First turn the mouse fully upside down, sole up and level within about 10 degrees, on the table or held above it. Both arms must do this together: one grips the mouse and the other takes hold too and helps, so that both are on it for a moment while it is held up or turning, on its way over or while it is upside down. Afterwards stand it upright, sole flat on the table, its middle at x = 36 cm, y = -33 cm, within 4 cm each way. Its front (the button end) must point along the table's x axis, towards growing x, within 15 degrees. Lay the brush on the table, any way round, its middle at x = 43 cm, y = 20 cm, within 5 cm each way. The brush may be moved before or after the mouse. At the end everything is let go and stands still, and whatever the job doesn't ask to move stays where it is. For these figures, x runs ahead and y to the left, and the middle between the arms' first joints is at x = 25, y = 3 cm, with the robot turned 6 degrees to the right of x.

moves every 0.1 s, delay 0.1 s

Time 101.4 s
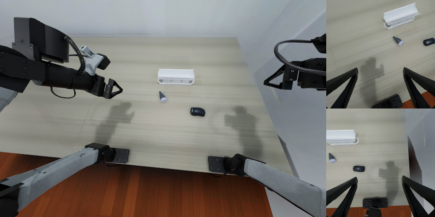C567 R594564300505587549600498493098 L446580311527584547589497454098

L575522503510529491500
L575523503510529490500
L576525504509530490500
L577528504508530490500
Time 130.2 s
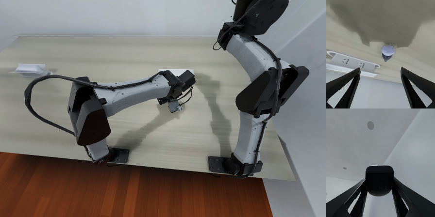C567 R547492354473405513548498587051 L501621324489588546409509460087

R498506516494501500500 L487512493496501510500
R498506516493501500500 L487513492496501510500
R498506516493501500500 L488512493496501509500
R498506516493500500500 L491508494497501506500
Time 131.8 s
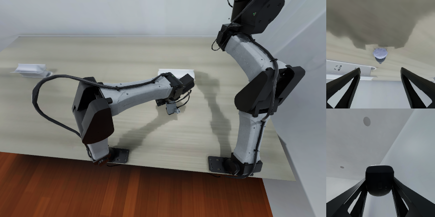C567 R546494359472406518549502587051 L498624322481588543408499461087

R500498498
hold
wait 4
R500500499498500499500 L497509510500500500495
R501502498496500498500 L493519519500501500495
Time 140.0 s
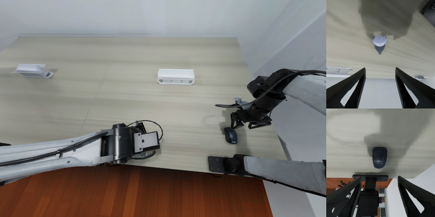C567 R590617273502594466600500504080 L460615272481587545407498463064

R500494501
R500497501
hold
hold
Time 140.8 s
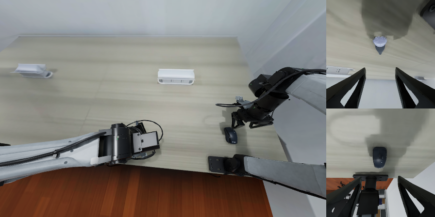C567 R590615273502595467600499503080 L460615271481588544407499463064

hold
hold
hold
hold
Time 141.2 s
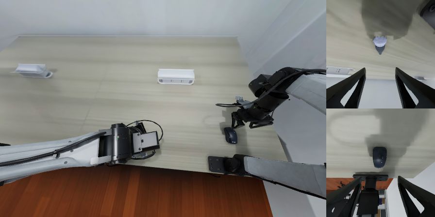C567 R590615273502595467600499503080 L460615271481588544407499463064

hold
hold
hold
hold
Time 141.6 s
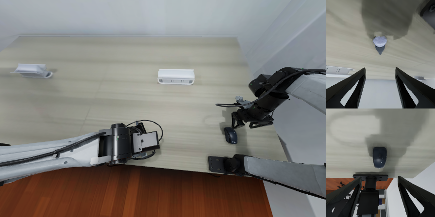C567 R590615273502595467600499503080 L460615271482588544407499463064

done
